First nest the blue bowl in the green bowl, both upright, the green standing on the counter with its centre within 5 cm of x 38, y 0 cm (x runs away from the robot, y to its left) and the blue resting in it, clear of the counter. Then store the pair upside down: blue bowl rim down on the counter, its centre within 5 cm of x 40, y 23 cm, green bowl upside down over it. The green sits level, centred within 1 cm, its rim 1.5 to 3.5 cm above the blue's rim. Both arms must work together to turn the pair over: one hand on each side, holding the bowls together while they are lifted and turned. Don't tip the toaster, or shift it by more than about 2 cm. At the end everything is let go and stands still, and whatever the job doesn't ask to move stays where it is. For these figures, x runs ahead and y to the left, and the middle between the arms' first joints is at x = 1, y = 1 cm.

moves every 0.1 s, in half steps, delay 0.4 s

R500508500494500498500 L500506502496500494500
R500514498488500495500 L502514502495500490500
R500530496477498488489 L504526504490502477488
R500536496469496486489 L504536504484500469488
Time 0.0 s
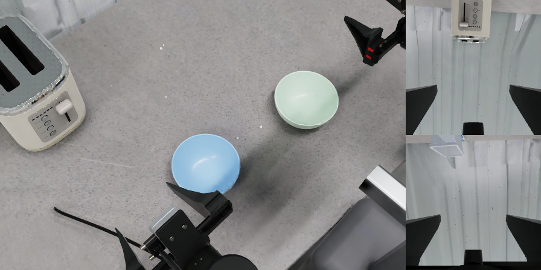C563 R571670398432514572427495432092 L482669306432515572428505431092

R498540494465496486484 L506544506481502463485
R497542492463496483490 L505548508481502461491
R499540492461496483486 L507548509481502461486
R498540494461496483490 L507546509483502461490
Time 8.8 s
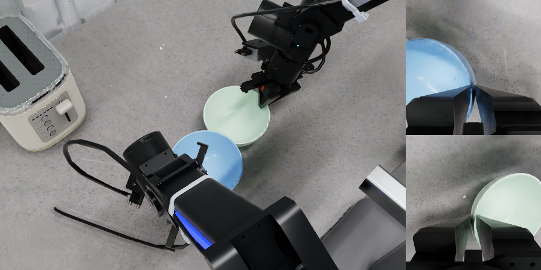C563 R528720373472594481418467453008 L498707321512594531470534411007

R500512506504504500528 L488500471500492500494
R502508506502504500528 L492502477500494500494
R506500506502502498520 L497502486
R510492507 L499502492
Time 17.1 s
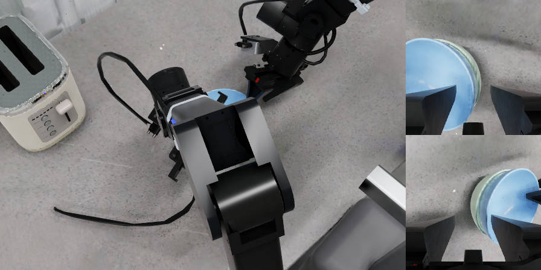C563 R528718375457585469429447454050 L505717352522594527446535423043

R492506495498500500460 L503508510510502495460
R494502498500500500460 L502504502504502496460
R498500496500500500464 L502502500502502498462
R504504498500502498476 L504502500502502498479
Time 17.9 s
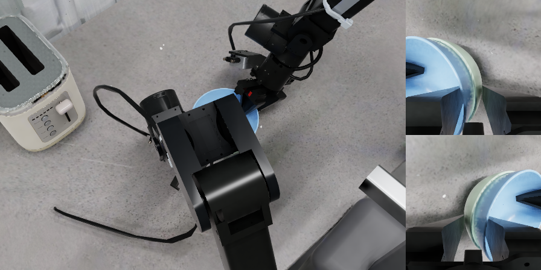C563 R523724372455583468431444453025 L506724354530587540451549428022

R504496498 L504494500
R502488498 L504486500
R504464496 L506462496
R504440496 L506438496
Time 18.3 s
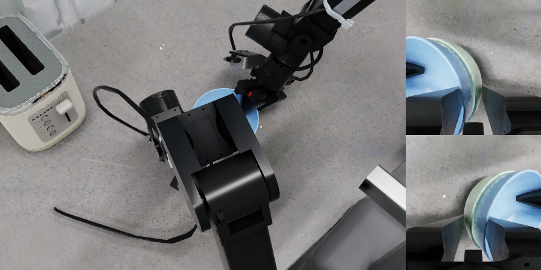C563 R523724372454583468431444454025 L506724354530587540451550429022

R506418494 L508416495
R509408493 L511406493
R509406493 L511404493
R509412491 L511410493
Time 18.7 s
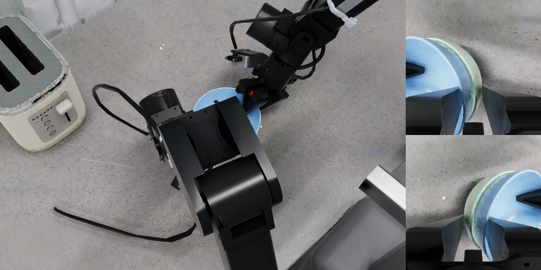C563 R524719371455584468430445454025 L507718354531586540451550429022

R509438493 L509436493
R504458494 L506456494
R500480496 L504476498
R498488500 L500486502
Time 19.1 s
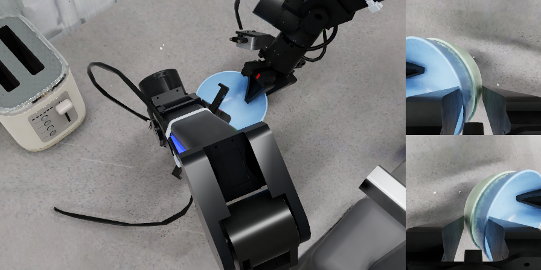C563 R525705370455584469430445454025 L508704353531586540451551429022

R498492502 L500490504
R496492502 L500490504
R496492504 L498490504
R496492504 L498490504
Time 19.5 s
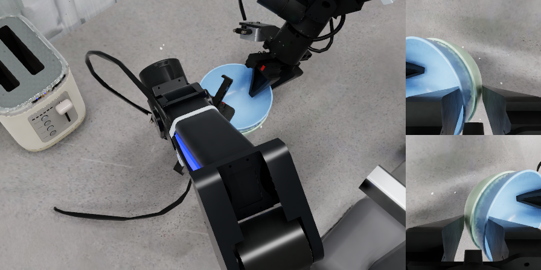C563 R526699369456584468430445455025 L509698351531586539451550429022

R496492502 L500490504
R498496502 L500494504
L500496504
hold
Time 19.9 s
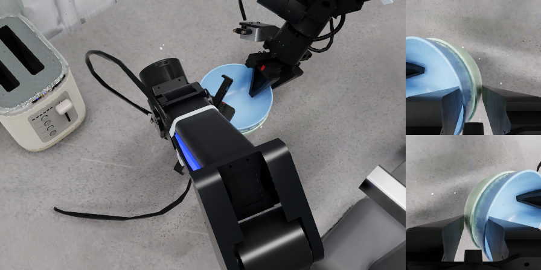C563 R526698369456584468430445454025 L509697351531587539451550429022

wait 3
R500500500500498502526
R500500500500498502526
R500500500500500500521
L498504496
L498504496
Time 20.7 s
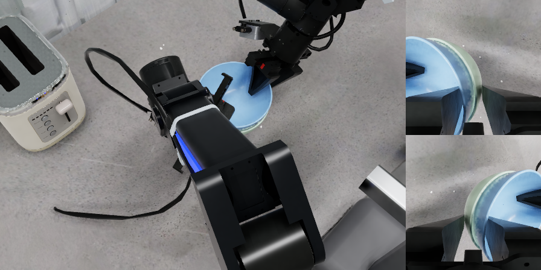C563 R526698369455584468430445454027 L509697352530587540451550429022

L498504496
L498504496
R500502498494498506505 L496502498
R500504498491496511505 L496502498
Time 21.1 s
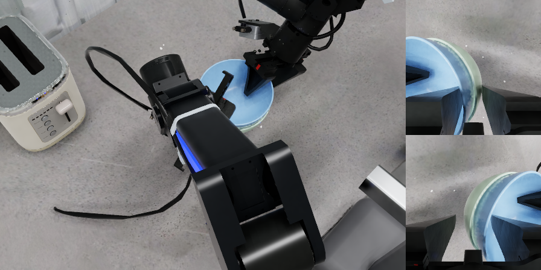C563 R526698370455584469431445453049 L509696352531586540451551429022

R498506498485494521515
R492504495480492527513
R490504495478490533520
R486502495475488536514
R484498493475488538517
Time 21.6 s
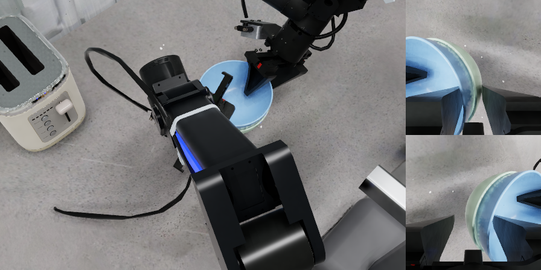C563 R526698370452580465433441455056 L509696352531586540451551429022

R481494491475488538511
R473490482473488538508
R469486478471488538500
R468482474471488538500
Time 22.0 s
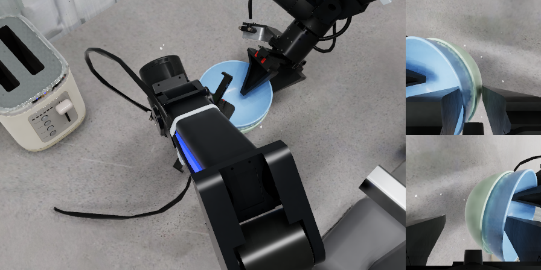C563 R525700369440564452447424464080 L509696352531586540451551429022

R466480476471488536500
R470482476474490530500
R475484480476492526500
R489482487480494525492
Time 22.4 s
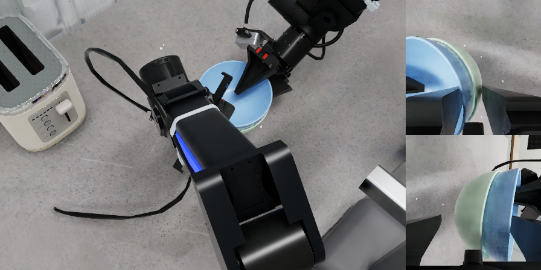C563 R520699367431541440467409476090 L509697352531586540451550429022

R498480494482496523492
R502478498483496521483
R504480502483498519487
R504484500489498511493
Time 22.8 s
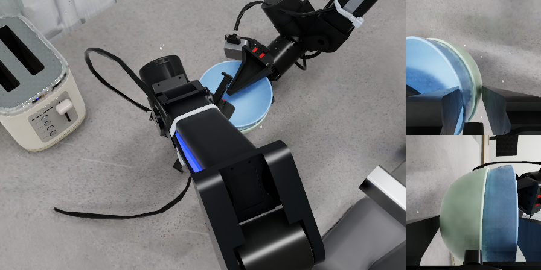C563 R515697363428516432486401491088 L509697352531586540451550429022

R504484496497496508500
R504488494502496504500 L502504498498500500526
R504490494502494504500 L502506498498500500526
R504490494502494504500 L502504498498500500521
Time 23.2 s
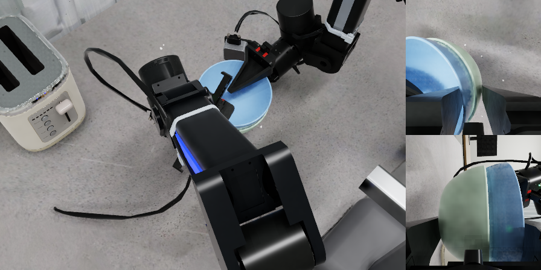C563 R514696364427503432495400501072 L509696352531586541451551429022

R502494494
R502496496
hold
hold
